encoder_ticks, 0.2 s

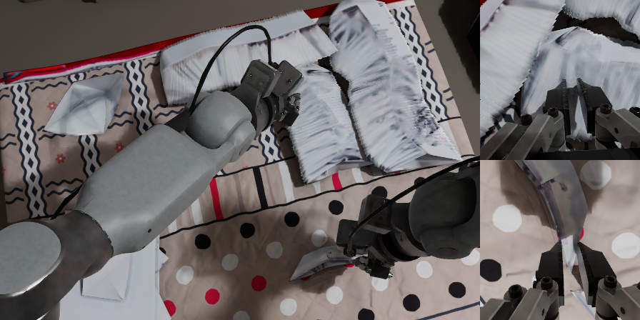R joints 47 44 -133 118 84 -19 8, 305 -212 32, 9 16 -98, 87 -50 0, 16. L joints -6 -87 74 -55 -78 23 1, 604 -209 46, 34 -54 -77, -84 -54 0, 10. Camera 150 42 1137, 32 -11 -94, -32 -95 0
2586,2547,536,3391,3009,1833,2143,16,1975,1059,2886,1417,1157,2315,2060,10

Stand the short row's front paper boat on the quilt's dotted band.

2551,2561,545,3381,3003,1847,2158,14,1942,1115,2868,1321,1135,2355,2012,52
